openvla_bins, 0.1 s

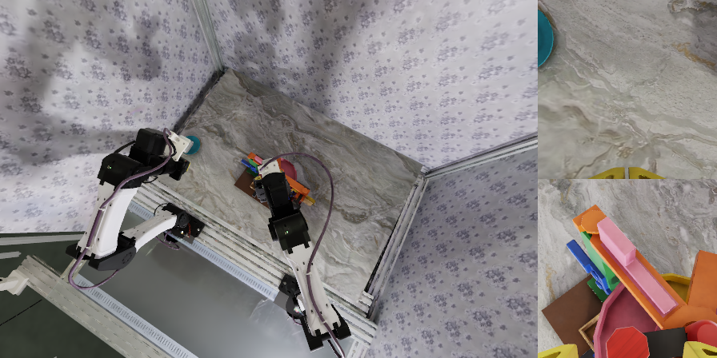R -3 -6 677, -21 -51 83, 96 -28 7, 43. L -296 -55 719, 19 -13 97, 88 47 -12, 0. Camera 942, 0 -23 -97

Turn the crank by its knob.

128 128 128 128 128 128 120 128 128 128 128 128 128 0
